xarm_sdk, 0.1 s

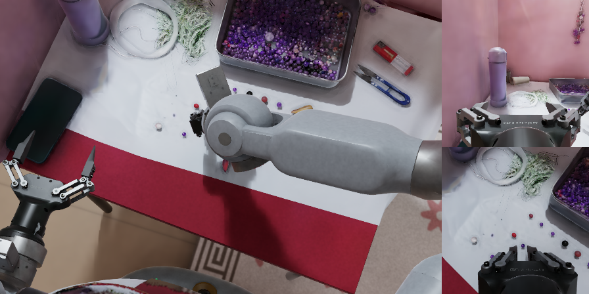R 426 70 28, 32 26 -91, 63 -77 0, 18. L 276 267 156, 97 5 -22, 5 -100 0, 102. Camera 86 -59 1147, 24 8 -97, 30 -95 0
right.set_servo_cartesian([425.9, 69.9, 28.5, 179.8, -24.1, 39.4])
right.set_gripper_position(149)
left.set_servo_cartesian([276.1, 266.5, 156.1, -179.6, -77.2, 2.5])
left.set_gripper_position(850)

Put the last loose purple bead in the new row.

right.set_servo_cartesian([384.4, 89.0, 30.2, 180.0, -25.5, 41.5])
right.set_gripper_position(147)
left.set_servo_cartesian([276.0, 266.5, 155.9, -179.6, -77.2, 2.5])
